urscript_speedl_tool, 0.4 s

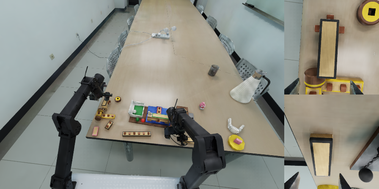R 280 754 337, 47 88 -4, 10 -1 100, 44. L -274 696 576, 0 96 27, 100 1 -2, 58. Camera 820, 1 74 67, 100 -2 0

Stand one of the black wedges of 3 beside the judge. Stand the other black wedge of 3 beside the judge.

speedl(in_tool([-0.001, 0.001, -0.001, -0.01, 0.00, -0.01]), a=5) # right
rq_move(129) # right
speedl(in_tool([-0.002, -0.001, 0.011, 0.00, 0.00, 0.00]), a=5) # left
rq_move(84) # left
